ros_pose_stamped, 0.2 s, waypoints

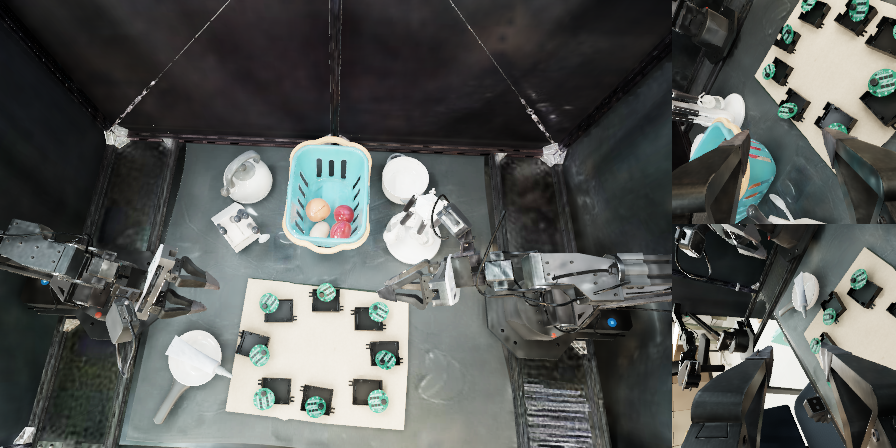R -19 -104 319, -4 91 -42, 46 -35 -82, 33. L -32 206 242, -14 -85 -51, -54 50 -68, 51. Camera -149 -20 959, 34 1 -94, 4 -100 1
right_pose: {position: {x: -0.0191, y: -0.1040, z: 0.3189}, orientation: {x: -0.815, y: -0.210, z: -0.109, w: 0.530}}
right_gripper: {position: 0.0330}
left_pose: {position: {x: -0.0322, y: 0.2064, z: 0.2418}, orientation: {x: 0.216, y: -0.841, z: 0.454, w: 0.200}}
left_gripper: {position: 0.0515}

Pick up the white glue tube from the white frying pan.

right_pose: {position: {x: -0.0277, y: -0.0910, z: 0.3303}, orientation: {x: -0.841, y: -0.155, z: -0.069, w: 0.514}}
right_gripper: {position: 0.0318}
left_pose: {position: {x: -0.0426, y: 0.2102, z: 0.2378}, orientation: {x: 0.138, y: -0.877, z: 0.430, w: 0.162}}
left_gripper: {position: 0.0504}
